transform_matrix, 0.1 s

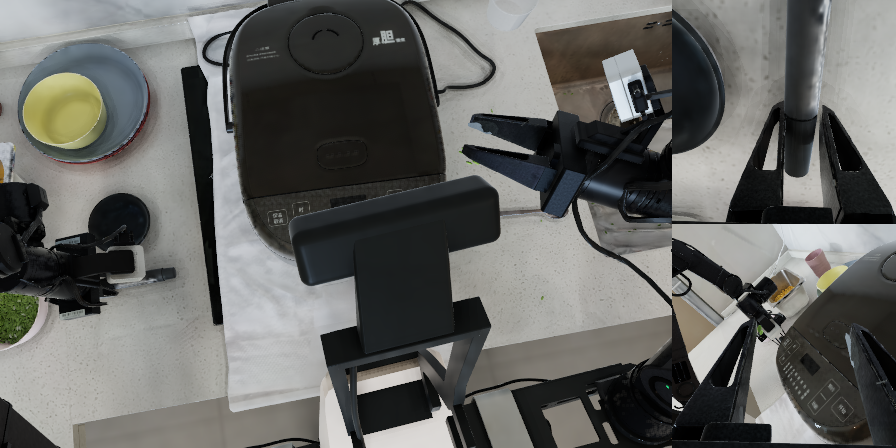R 268 -136 335, 53 85 -3, 68 -44 -58, 55. L 287 333 27, 0 -18 -98, -100 6 -1, 18. Camera 109 42 789, 24 -6 -97, -23 -97 0
right matrix: 0.509 0.680 0.528 0.268 -0.287 -0.444 0.849 -0.136 0.812 -0.584 -0.031 0.335; gripper: 0.055
left matrix: -0.060 -0.998 -0.001 0.287 -0.983 0.060 -0.176 0.333 0.176 -0.010 -0.984 0.027; gripper: 0.018

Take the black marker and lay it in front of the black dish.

right matrix: 0.508 0.680 0.529 0.268 -0.287 -0.445 0.848 -0.136 0.812 -0.582 -0.031 0.335
left matrix: -0.058 -0.998 -0.005 0.287 -0.983 0.058 -0.175 0.333 0.175 -0.005 -0.985 0.019; gripper: 0.004
